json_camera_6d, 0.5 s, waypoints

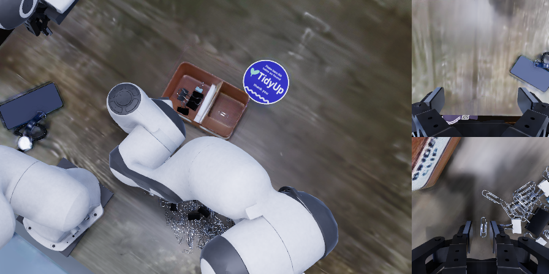R -163 -19 1245, 0 17 98, 8 98 -17, 22. L -311 -263 982, -3 17 99, -56 81 -15, 85. Camera 1252, 0 -17 -99
{"right": {"position": [-0.163, -0.019, 1.245], "rotation": [0.997, -0.075, 0.012, 0.076, 0.982, -0.174], "gripper": 0.022}, "left": {"position": [-0.311, -0.263, 0.982], "rotation": [0.827, 0.557, -0.073, -0.562, 0.813, -0.154], "gripper": 0.085}}

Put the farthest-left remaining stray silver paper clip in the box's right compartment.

{"right": {"position": [-0.164, -0.017, 1.262], "rotation": [0.997, -0.071, 0.014, 0.072, 0.982, -0.173], "gripper": 0.022}, "left": {"position": [-0.311, -0.263, 0.982], "rotation": [0.827, 0.557, -0.073, -0.562, 0.813, -0.154], "gripper": 0.085}}
